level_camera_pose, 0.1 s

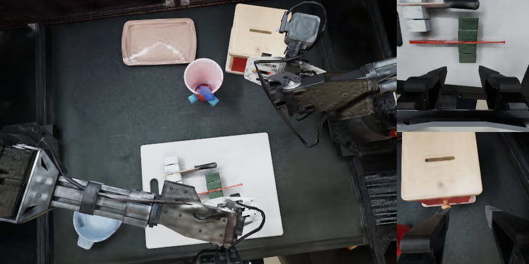R 175 548 267, 14 76 64, 98 0 -21, 48. L 31 606 -59, -1 100 1, 98 1 20, 52. Camera 714, -1 98 19, 100 1 0
R544637317514576564598500479048 L508651235499600501598501520052

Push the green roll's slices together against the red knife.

R548630314511577563598500482058 L505646232500600501598500520052
